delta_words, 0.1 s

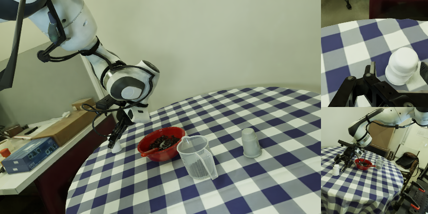R -299 320 754, -71 68 15, 22 2 97, 70. Camera 362, -10 30 95, 95 32 0

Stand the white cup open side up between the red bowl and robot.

R left 3 down 6 away 6 tipaway 1 ccw 1 close 41
